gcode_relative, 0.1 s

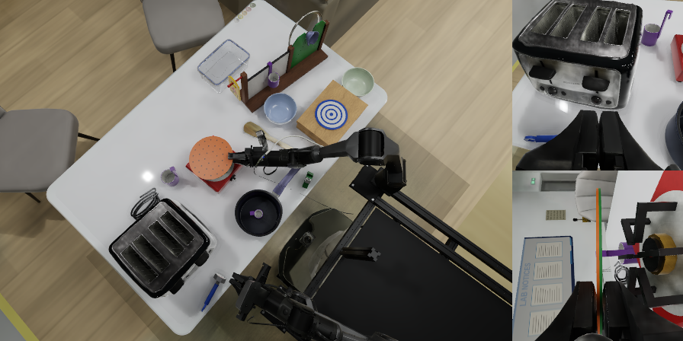R 474 45 147, 79 59 -15, -12 -9 -99, 4. L 203 333 235, 82 21 -54, 19 -98 -8, 0. Camera 216 227 1154, 16 -19 -97, -77 -64 0

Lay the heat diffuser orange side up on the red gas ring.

T1 G91 G1 X-0.1 Y-0.3 Z-3.6 A0.0 B0.0 C0.0 S0.0
